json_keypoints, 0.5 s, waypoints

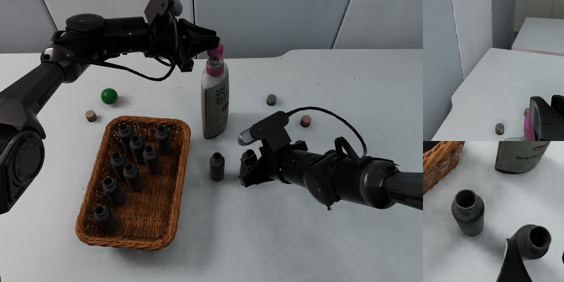R 356 -80 97, 58 38 -72, 54 -84 -1, 41. L 502 8 275, 33 -90 -27, -94 -34 0, 9. Camera 3 2 696, 55 1 -84, 0 -100 -1
{"right": {"points": [285.8, -125.4, 183.0, 339.1, -54.2, 96.9, 372.1, -105.4, 96.5]}, "left": {"points": [462.8, 116.1, 308.0, 488.9, 2.7, 275.3, 515.9, 12.6, 275.2]}}

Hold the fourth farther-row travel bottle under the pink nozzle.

{"right": {"points": [296.9, -117.2, 146.4, 351.3, -46.1, 60.8, 383.9, -97.4, 60.6]}, "left": {"points": [462.7, 116.3, 307.4, 489.0, 2.7, 275.4, 515.9, 12.6, 275.3]}}
